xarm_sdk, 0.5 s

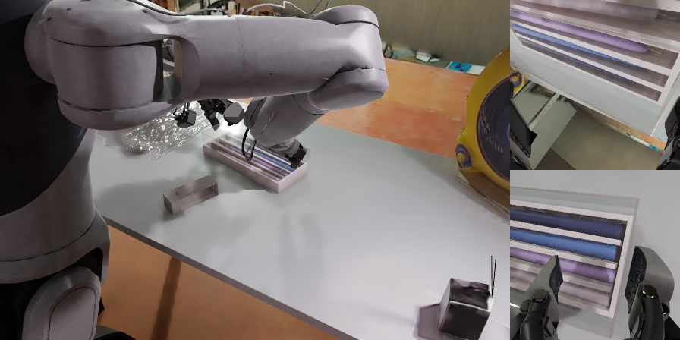R 524 -150 81, 64 23 -74, 9 -97 -22, 62. L 538 58 85, 16 -57 -80, 21 82 -54, 121. Camera -254 -623 665, 66 49 -57, 60 -80 0
right.set_servo_cartesian([524.1, -150.2, 81.0, -163.6, -40.0, -5.2])
right.set_gripper_position(434)
left.set_servo_cartesian([538.0, 57.9, 85.5, -146.1, 14.6, 175.2])
left.set_gripper_position(850)

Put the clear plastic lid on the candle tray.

right.set_servo_cartesian([520.6, -143.6, 71.6, -163.0, -39.6, -5.5])
right.set_gripper_position(422)
left.set_servo_cartesian([535.8, 54.5, 77.5, -145.3, 14.6, 174.6])
